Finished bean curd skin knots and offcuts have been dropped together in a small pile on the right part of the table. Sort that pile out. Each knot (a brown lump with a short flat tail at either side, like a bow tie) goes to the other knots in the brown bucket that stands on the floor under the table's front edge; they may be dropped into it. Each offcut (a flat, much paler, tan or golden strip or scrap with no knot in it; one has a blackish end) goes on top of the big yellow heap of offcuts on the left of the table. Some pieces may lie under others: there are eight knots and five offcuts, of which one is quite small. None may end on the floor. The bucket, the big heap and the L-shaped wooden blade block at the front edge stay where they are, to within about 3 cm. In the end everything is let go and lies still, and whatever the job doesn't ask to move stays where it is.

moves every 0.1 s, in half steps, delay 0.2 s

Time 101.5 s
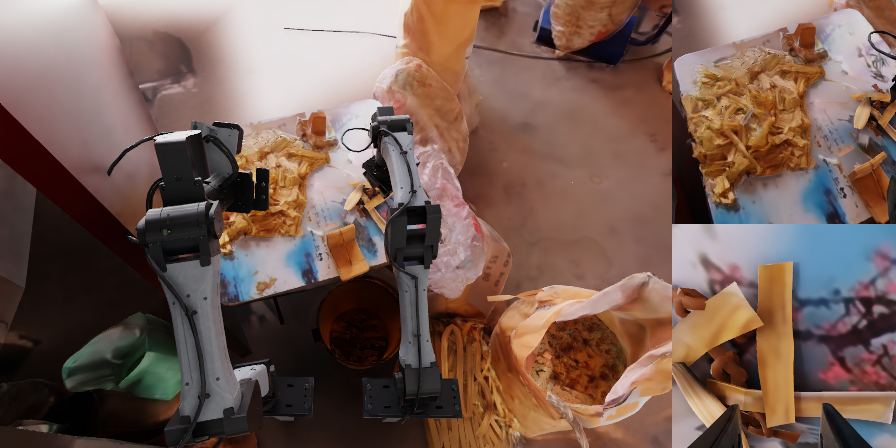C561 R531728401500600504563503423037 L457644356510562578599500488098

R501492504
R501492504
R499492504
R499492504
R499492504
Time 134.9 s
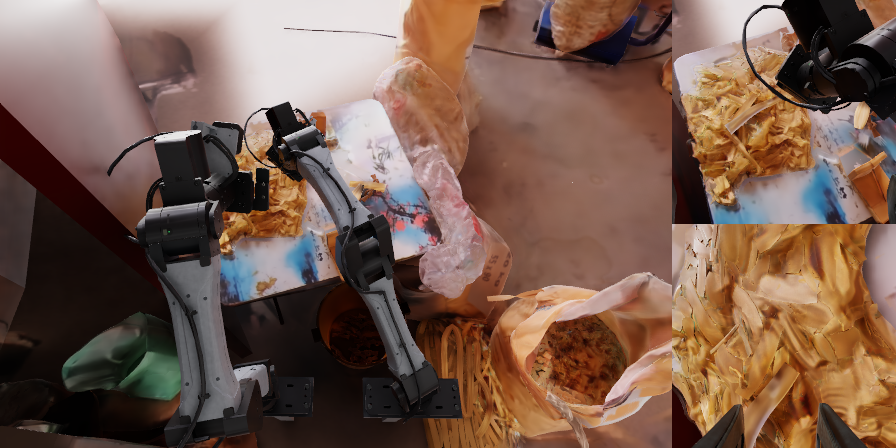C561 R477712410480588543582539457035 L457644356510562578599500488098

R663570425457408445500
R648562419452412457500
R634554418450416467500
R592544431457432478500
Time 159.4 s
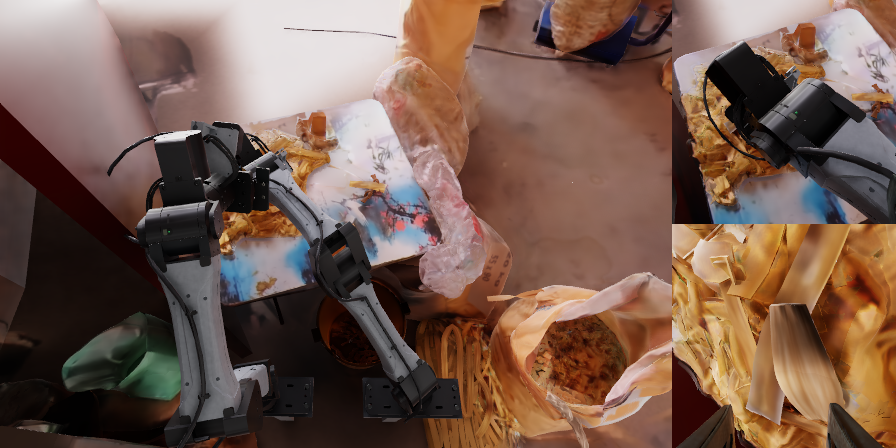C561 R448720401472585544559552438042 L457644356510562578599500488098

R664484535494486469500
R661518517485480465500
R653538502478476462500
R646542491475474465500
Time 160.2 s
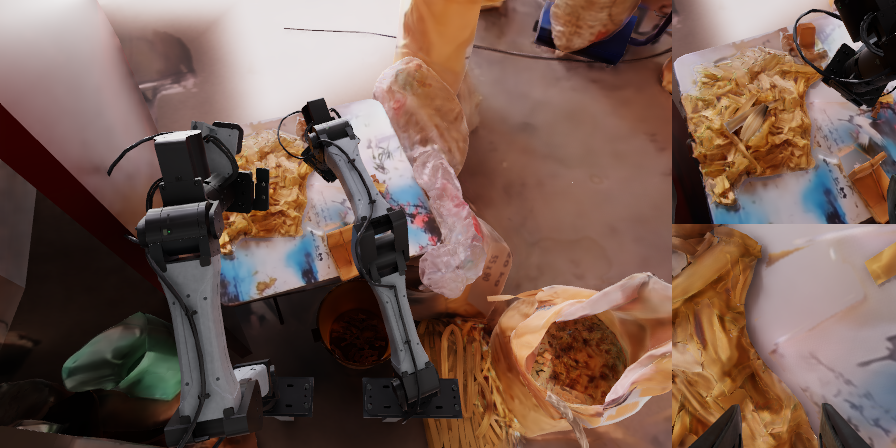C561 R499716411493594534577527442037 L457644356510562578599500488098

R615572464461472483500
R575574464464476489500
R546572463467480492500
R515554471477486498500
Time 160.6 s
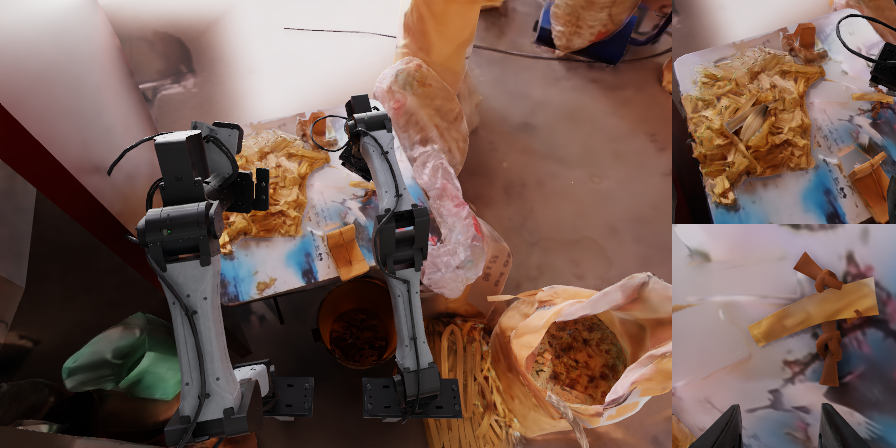C561 R521721409500598521584511446037 L457644356510562578599500488098

R497538480485490500500
R493532487488494501500
R493532487490498501500
R493530489490498502500
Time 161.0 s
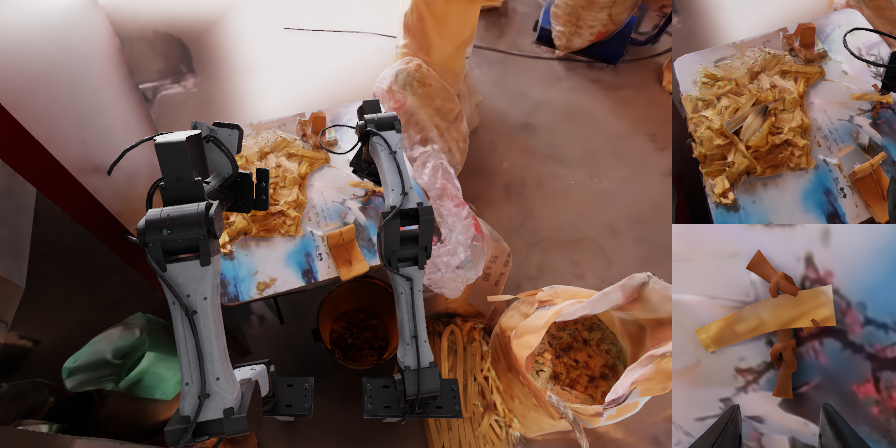C561 R524724407501599516587507451037 L457644356510562578599500488098

R493532489490500502500
R493530489490500502500
R496528491492500500500
R496522493494500500500
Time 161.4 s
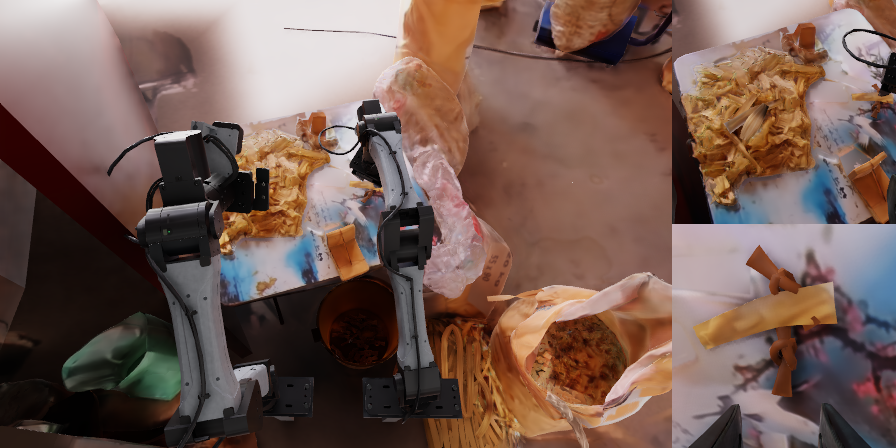C561 R524725407501599515587507451037 L457644356510562578599500488098

R497510495
hold
R496496501
R496496501
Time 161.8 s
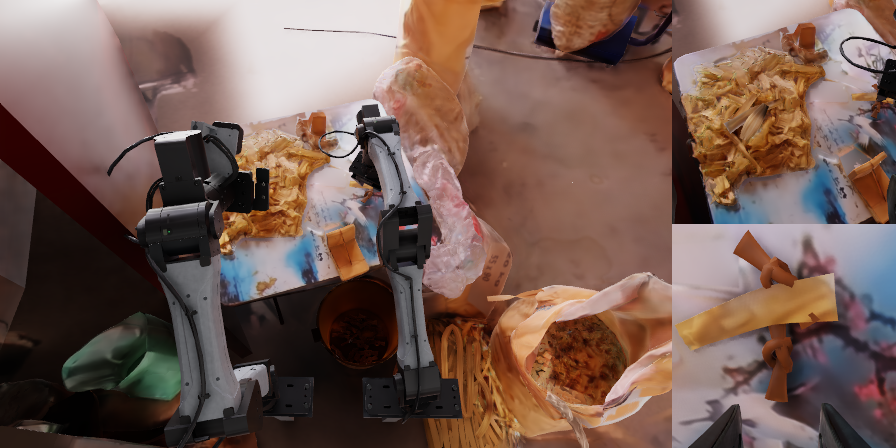C561 R524728406501599512587505451037 L457644356510562578599500488098

R496496501
R498496500
hold
hold
hold
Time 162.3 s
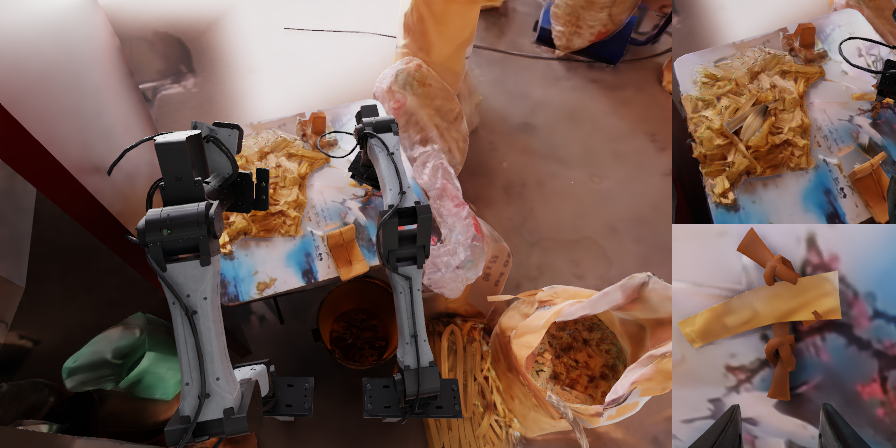C561 R523728406501599512587505451037 L457644356510562578599500488098

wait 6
R501510504498500500500
R500524508498500499500
R499548513495500497500
R501572512493502496500
R501576506491502496500
R501566504493500496500
R501542506
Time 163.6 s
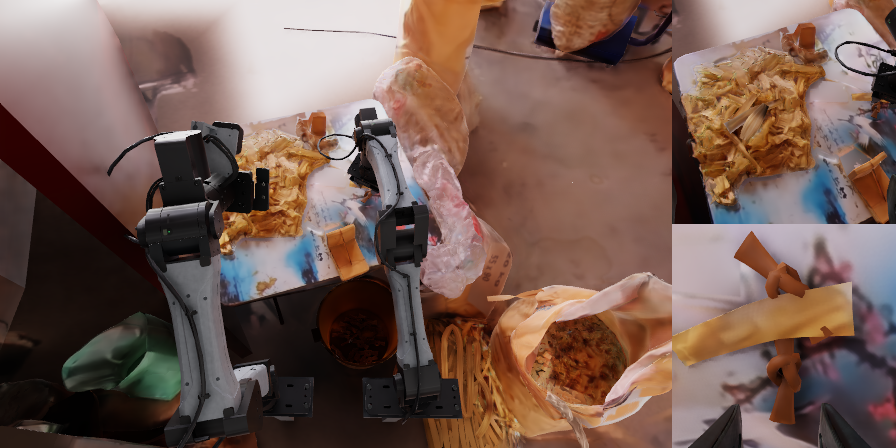C561 R523736406501600508587503451037 L457644356510562578599500488098

R501530506497500497500
R501524504
R503520503
R503516497497500497495
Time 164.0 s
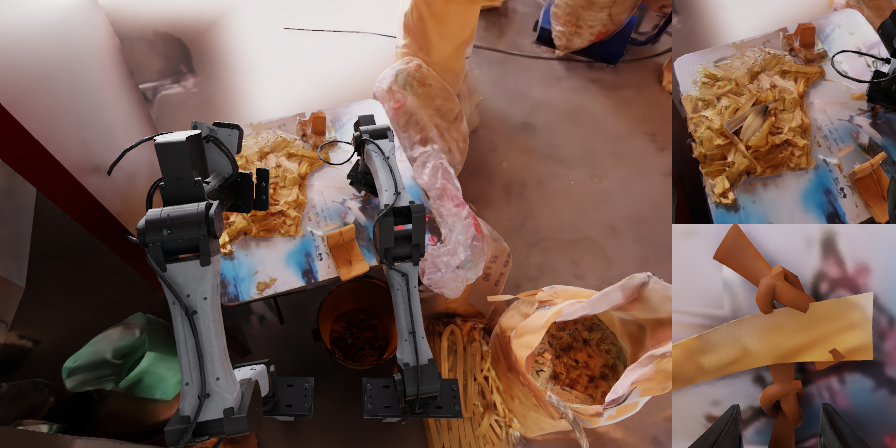C561 R523740408501600508587503451037 L457644356510562578599500488098

R503508497497500497495
R503508497497500497493
R503508497499500496493
R503510497497500497493
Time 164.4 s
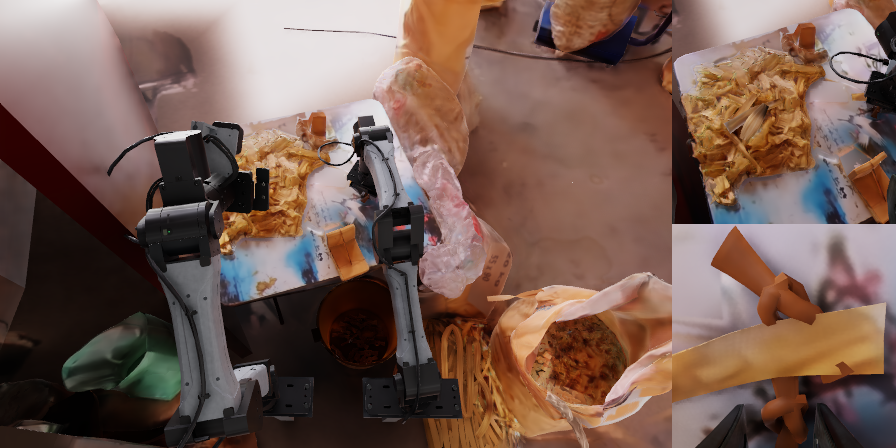C561 R523741408501600507587502451031 L457644356510562578599500488098

R503510497498500499493
R495496489504500499493
R488490478506500500493
R481466468513500503493
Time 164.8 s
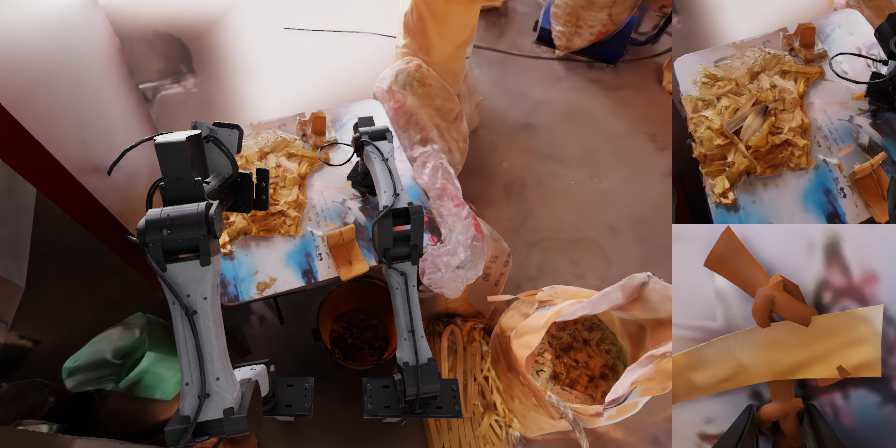C561 R523742407503600506587501451021 L457644356510562578599500488098

R475440473522500507493
R482410486529500509495
R488378509538500513506
R499364529543500514500
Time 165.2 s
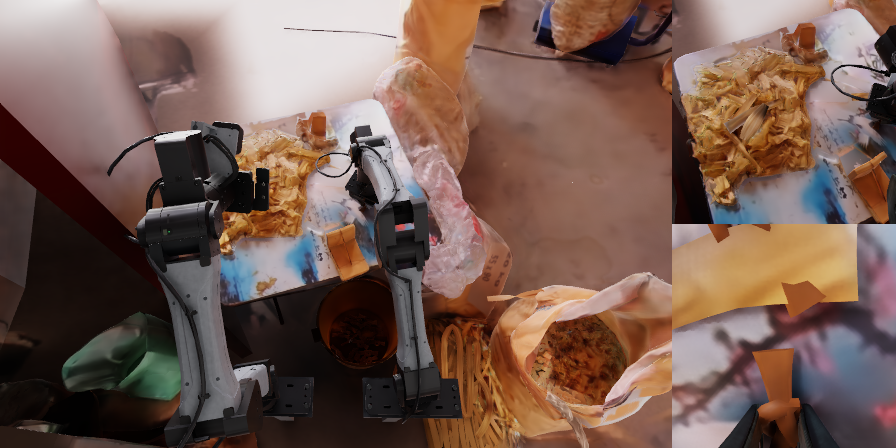C561 R522740397503600505587500451019 L457644356510562578599500488098

R506370531541500514500
R510400524532500511500
R513426517523500509500
R514450513516498506500
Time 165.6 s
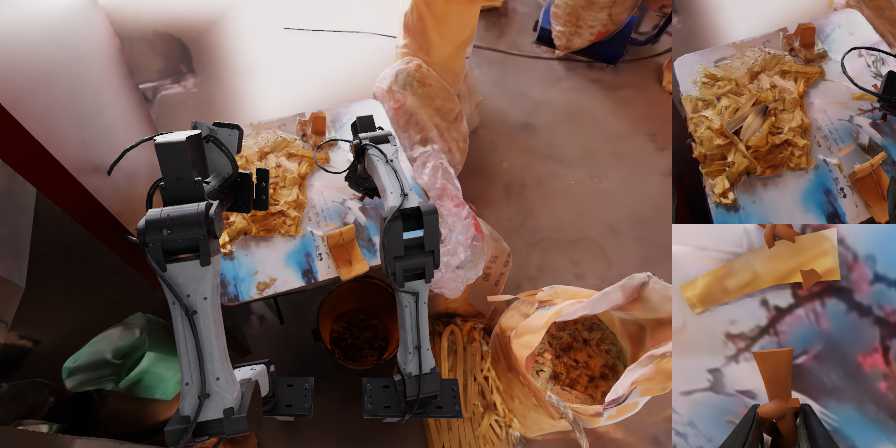C561 R521723400499597522587512452018 L457644356510562578599500488098

R509462510512498507500
R506464509512498505500
R504462507512498505500
R504462507512498505500
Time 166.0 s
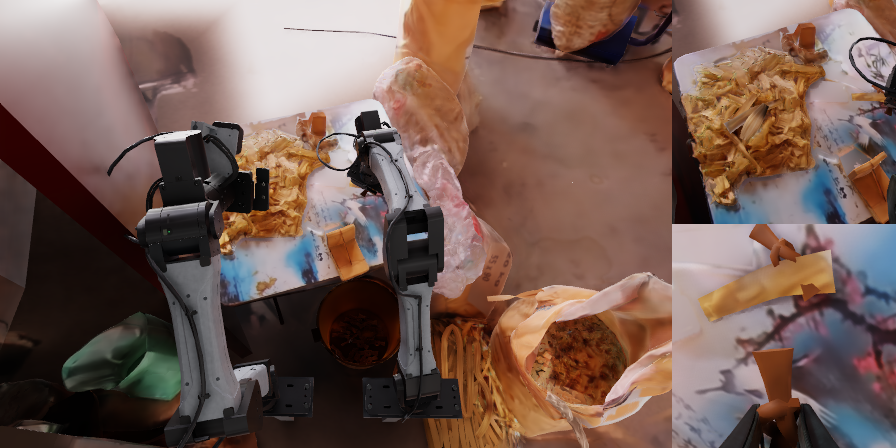C561 R522722401499597524587513452018 L457644356510562578599500488098

R504462507512498505500
R504466509512498505500
R502474508507498504500
R501492504
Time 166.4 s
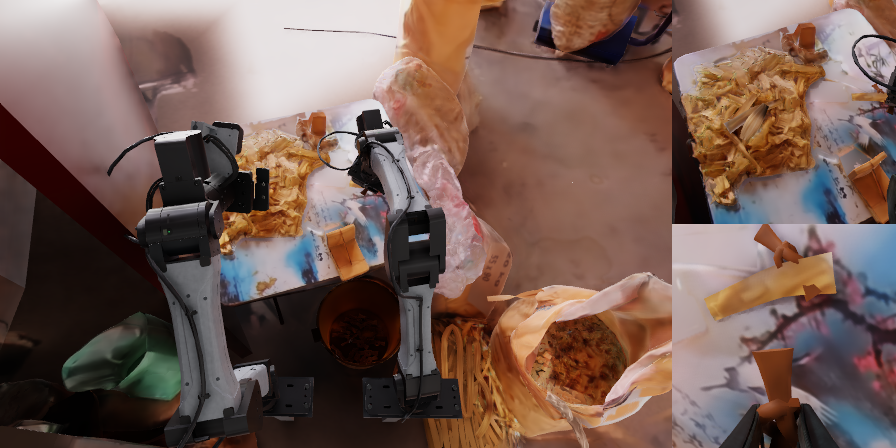C561 R522718401497596527586516452018 L457644356510562578599500488098

R498504500
R498506500
R498506500
R498506500
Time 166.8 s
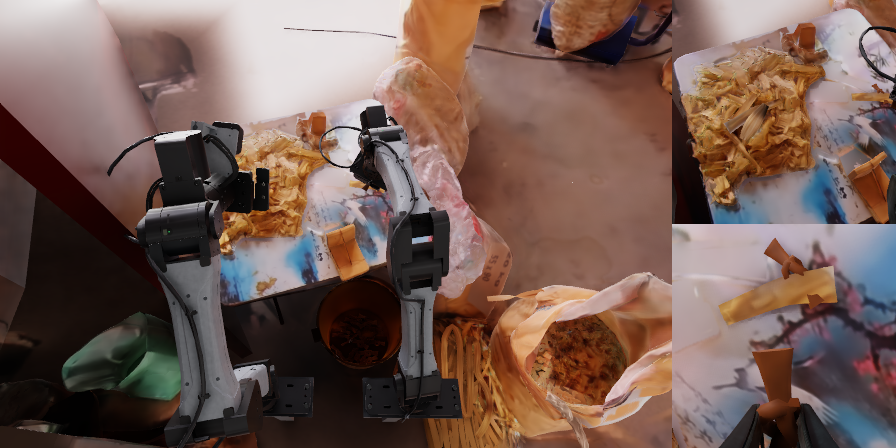C561 R523716402496596529587518453018 L457644356510562578599500488098

R500506500
R500506500
R500506500
R500504500
R500504500
R500504500
R500504500
R500506500
R500506500
R500508498
R500506498
hold
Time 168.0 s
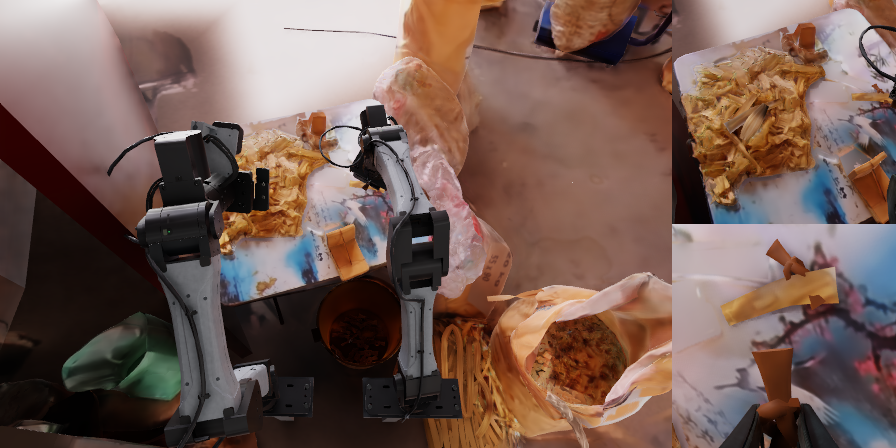C561 R523717402496596529587518453018 L457644356510562578599500488098

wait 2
R499498473499490496500
R501494448497480495500
R503488400496462491500
R503462373499446490500
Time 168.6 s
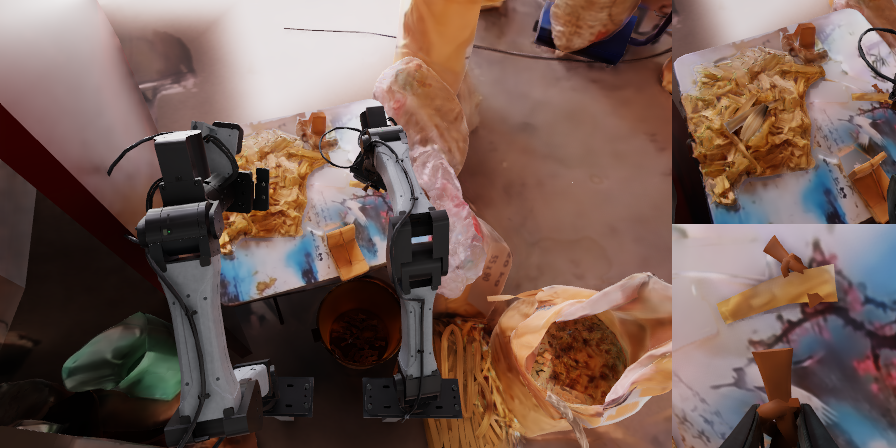C561 R523720399497597525588515455018 L457644356510562578599500488098

R500444362506436490500
R494446365508430490500
R491470362506426490500
R492490357501426487500
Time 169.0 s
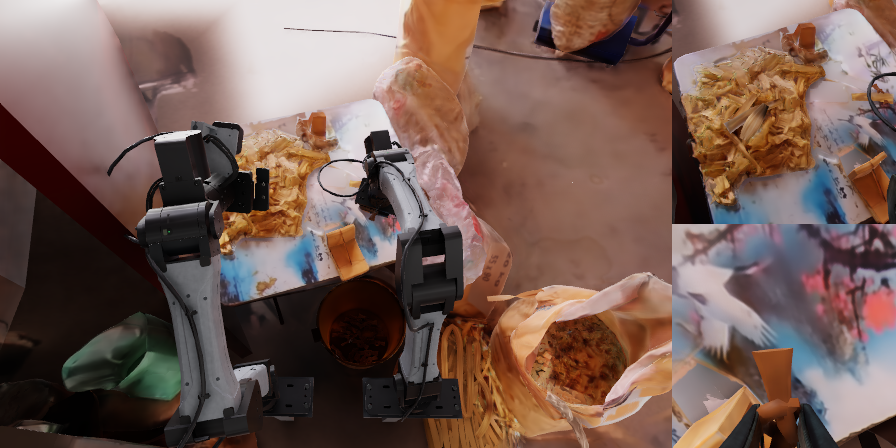C561 R525717377496598519597508478018 L457644356510562578599500488098

R496502354499426488500
R496504356499426488500
R498508364499430488500
R498514372499434488500
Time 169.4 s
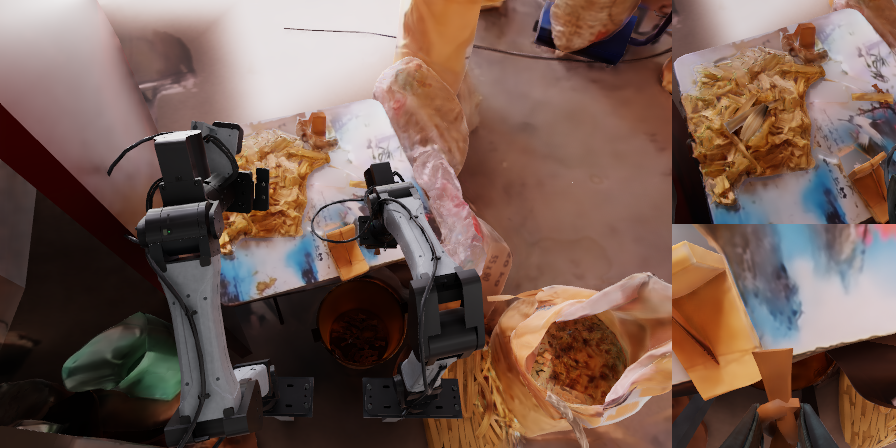C561 R524718351496599514599502517018 L457644356510562578599500488098

R500514405499448490500
R503512429498462492500
R505506462500476494518
R505502478501486496518
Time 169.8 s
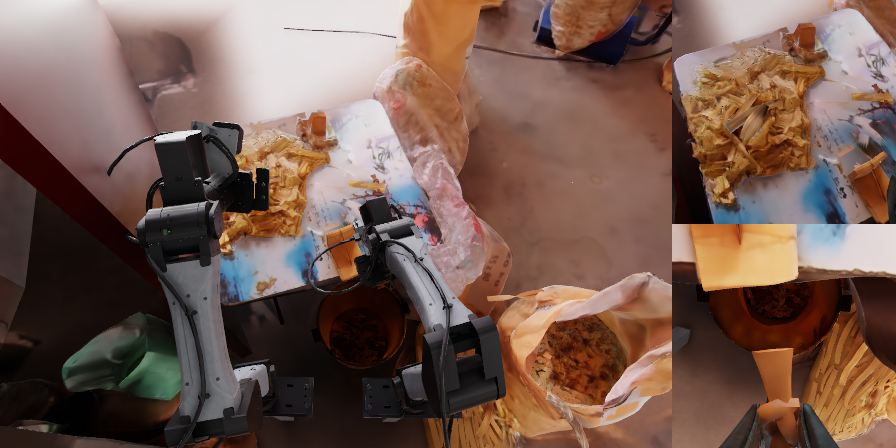C561 R523719337496599511592500539018 L457644356510562578599500488098

R503500487501492498512
R503498489501494498500
R503498489
R503498489
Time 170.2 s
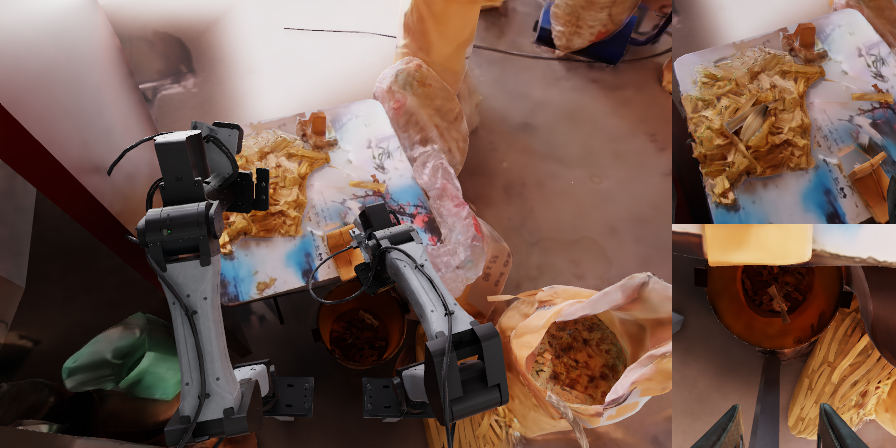C561 R523720336496599511590499543036 L457644356510562578599500488098

R501500489
R502500491
R500502494
R501500498
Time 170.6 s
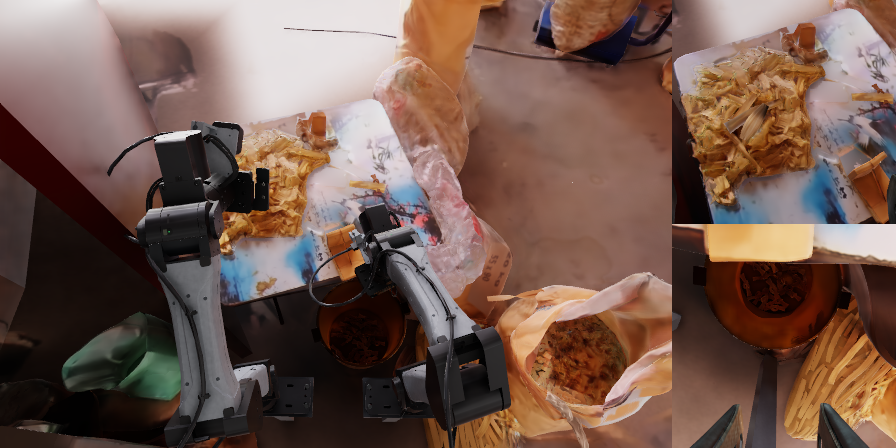C561 R523720335497599512590498545036 L457644356510562578599500488098

hold
hold
R500494531503492503508
R499486562508484506508
R496482621511470510505
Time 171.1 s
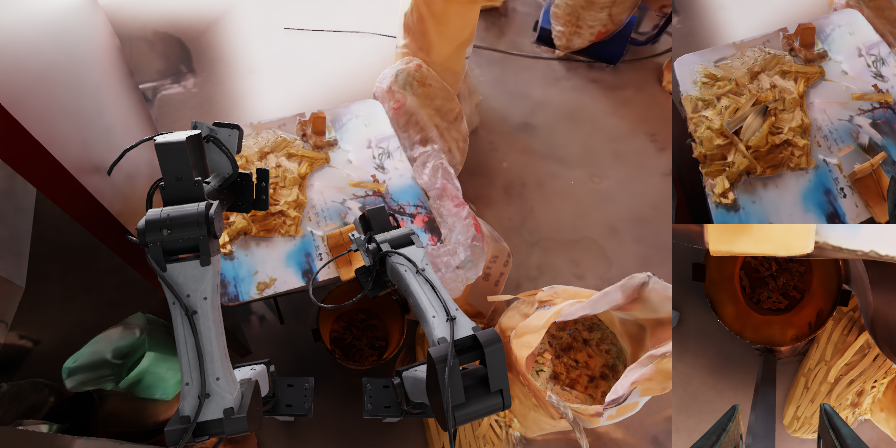C561 R523720335497599511589497546039 L457644356510562578599500488098

R495478664516460514500
R489484693519450518500
R486490696522444521500
R486500694522440521500
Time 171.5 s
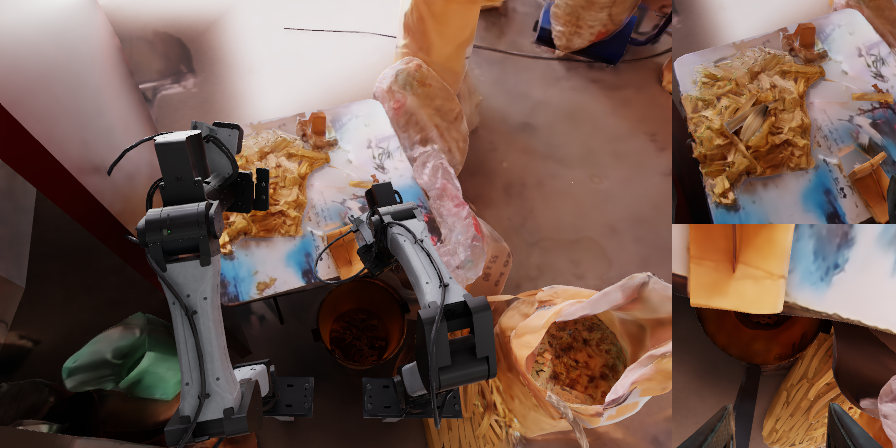C561 R524718355493599513582498558044 L457644356510562578599500488098

R485508690522438521500
R485520685522438521500
R484528682520438522500
R487540660516442521500
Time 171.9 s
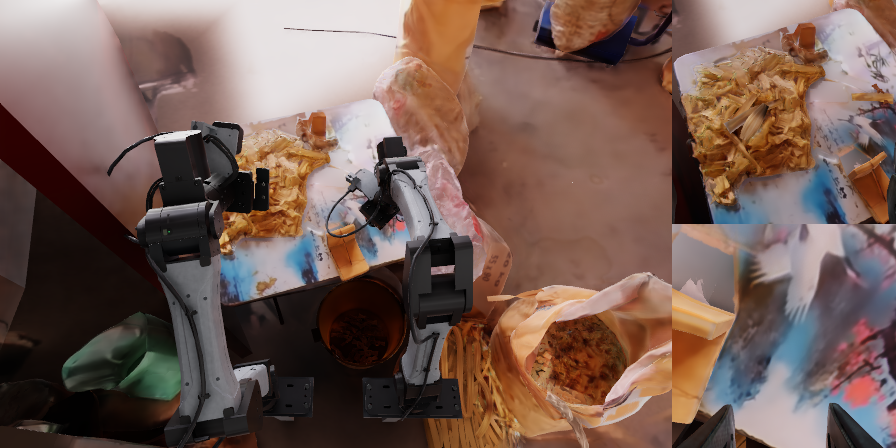C561 R523719386481596520563497578044 L457644356510562578599500488098

R488550639511446520500
R491550587504458517500
R492544550500468515500
R494530508495480512500
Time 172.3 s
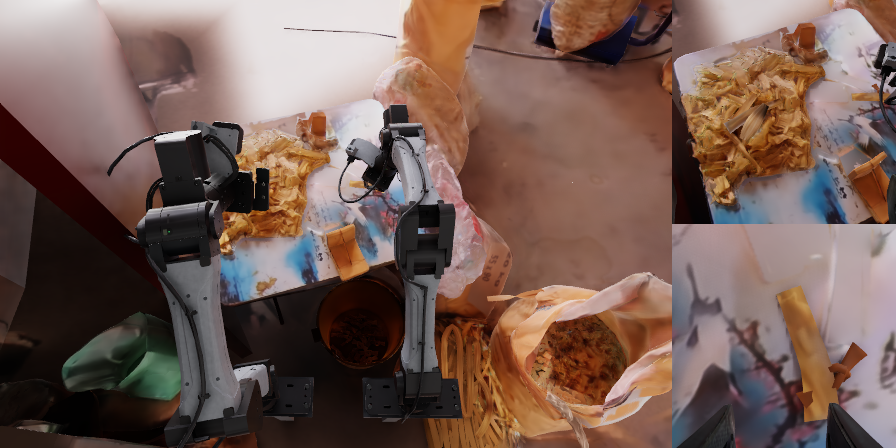C561 R521725415469592524540490591044 L457644356510562578599500488098

R495516497495488512500
R498512490494494510500
R499512496496498509500
R502510500496500509500
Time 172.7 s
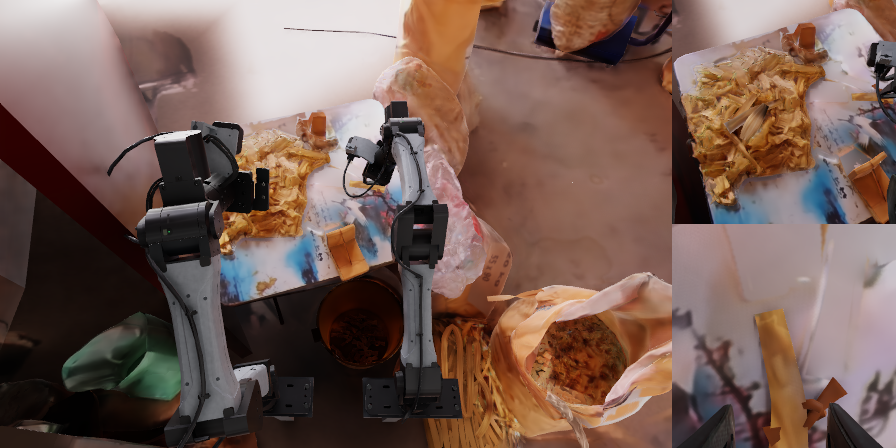C561 R520727415466592520533491594044 L457644356510562578599500488098

R502512501496500509500
R502512501496502507500
R500512502
R498508500
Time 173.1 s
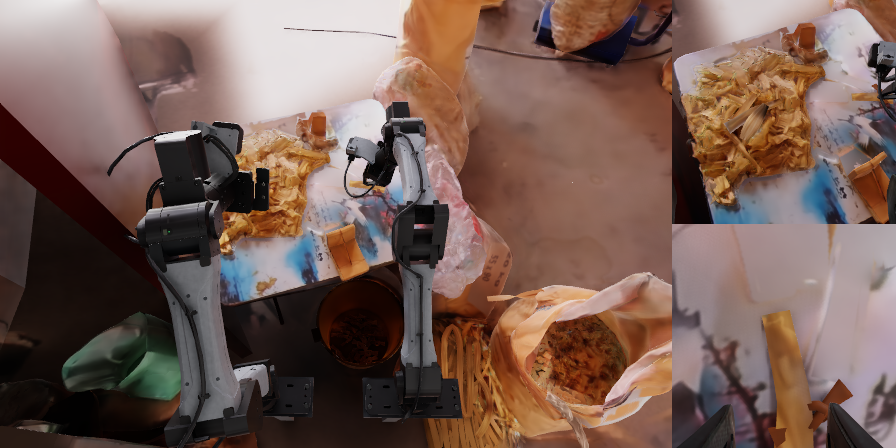C561 R521727415463591520533493594044 L457644356510562578599500488098

hold
hold
hold
hold
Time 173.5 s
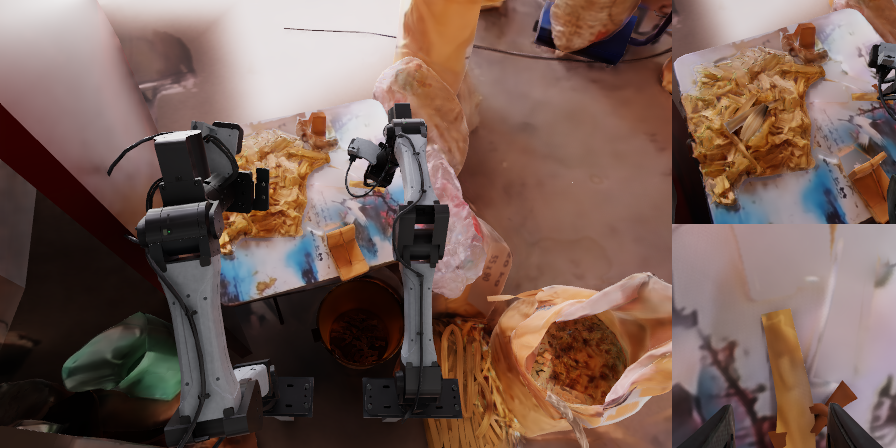C561 R521728415462591519534494594044 L457644356510562578599500488098

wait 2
R497514505501500496500
R492526510500502492500
R490548517499502488500
R488566519500502484500
R489566515498502486500
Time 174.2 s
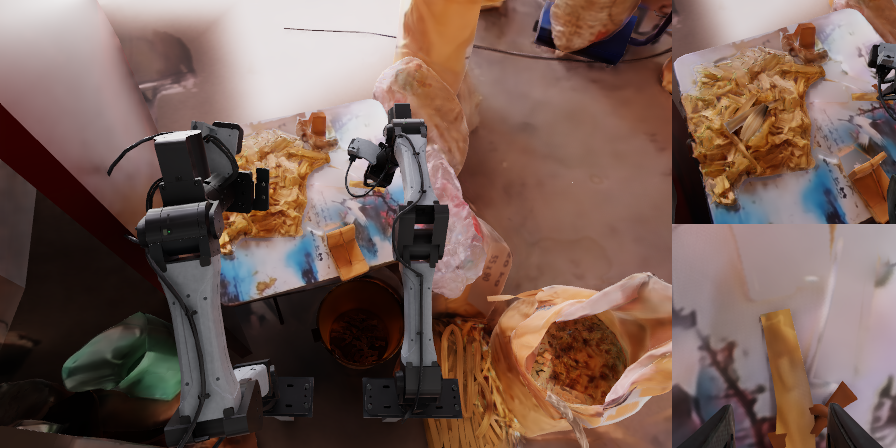C561 R521731416463591518534495594044 L457644356510562578599500488098

R494556510497502488500
R500540508500502492500
R504530507500502492500
R501514506502500493500
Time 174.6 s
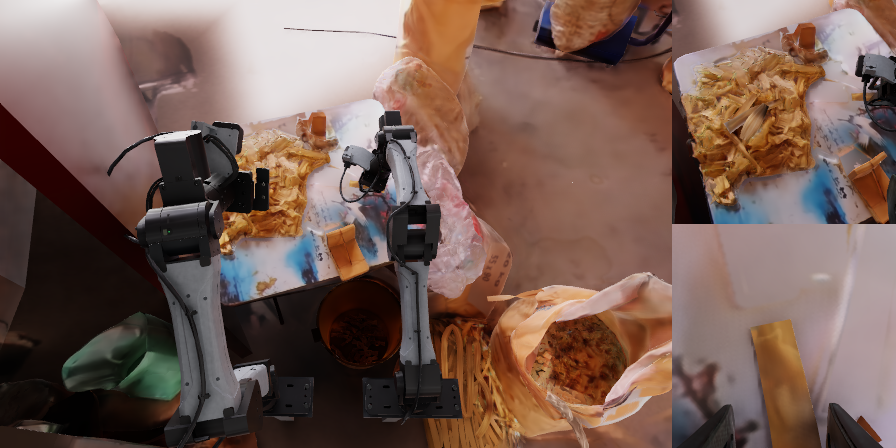C561 R519740416467593515534497594044 L457644356510562578599500488098

R501512506502500493500
R501512506502500493500
R501512506502500493500
R501512506502500493495
R501512506502500493495
R501512506502500493493
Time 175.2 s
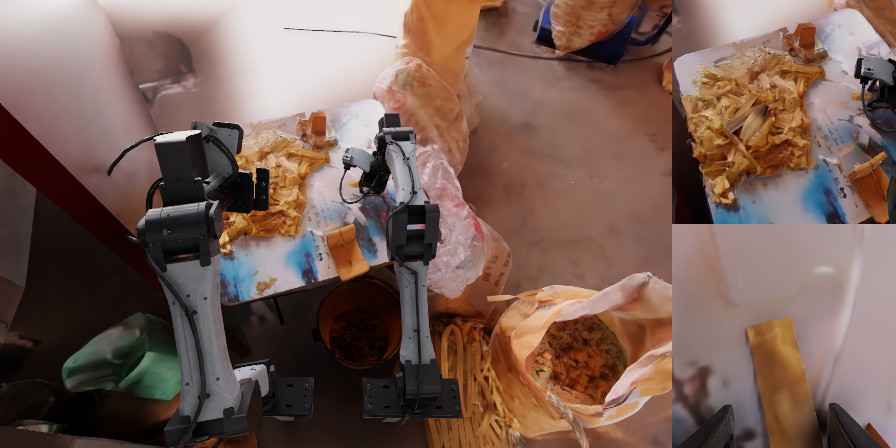C561 R519741417467593515534497594042 L457644356510562578599500488098

R503514505502500493493
R501512504503500495493
R503512503501500496493
R503492503501500489493
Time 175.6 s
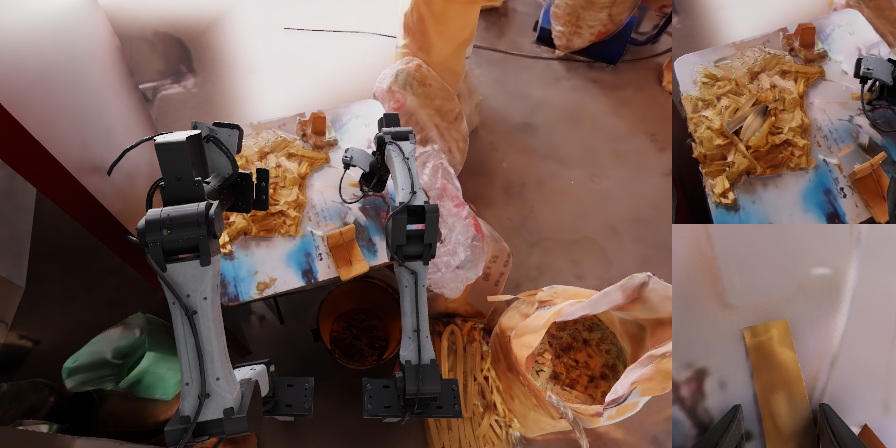C561 R519741417467593516534496594032 L457644356510562578599500488098

R503472503504502484493
R501438496509504477493
R498404484510506473493
R494372477515508469493
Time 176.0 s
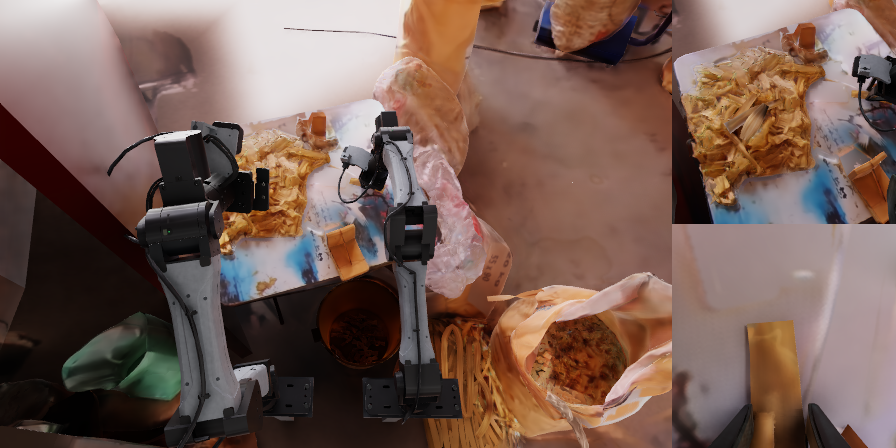C561 R519740419474595519534491594024 L457644356510562578599500488098

R492344475521508470495
R494350475521508476495
R499372480520508480506
R508416483512508489500
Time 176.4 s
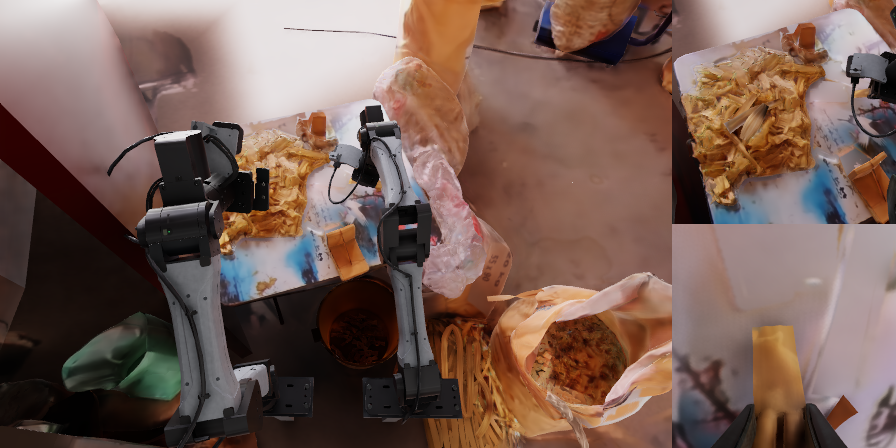C561 R516727416489596525533480592023 L457644356510562578599500488098

R512452482504506493500
R511464485
R507460488
R504452493505502503500
